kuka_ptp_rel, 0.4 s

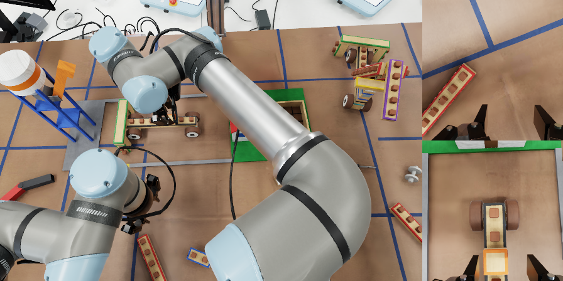R joints 125 -39 48 -92 -102 125, 602 142 112, 1 -22 -97, -100 -1 -1, 51. L joints -102 -78 -133 -59 90 280, 314 173 131, 0 0 -100, 93 -36 0, 52. Camera 192 -19 828, 41 5 -91, 0 -100 -5

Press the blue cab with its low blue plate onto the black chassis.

R: PTP_REL {A1 -0.68, A2 -3.13, A3 5.02, A4 -2.65, A5 0.52, A6 0.19}
R: GRIP(51.7)
L: PTP_REL {A1 -2.91, A2 -0.09, A3 -0.92, A4 0.99, A5 0.00, A6 -2.91}
L: GRIP(51.5)
